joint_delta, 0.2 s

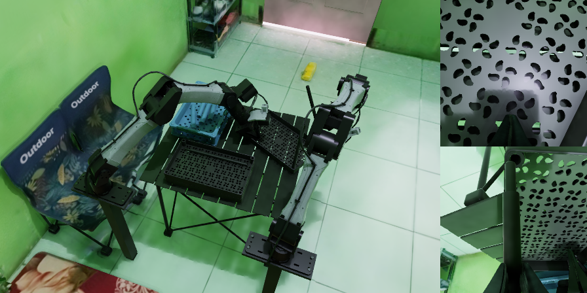R joints -9 130 119 -72 -26 105, 474 -311 122, 18 41 -89, -93 37 -1, 11. L joints -36 147 121 -37 27 41, 434 -99 23, 7 -61 -79, -99 -12 0, 0. Camera -497 -318 1034, 61 25 -75, 37 -93 0

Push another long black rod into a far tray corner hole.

R502494491502505501489 L501502495494495497500
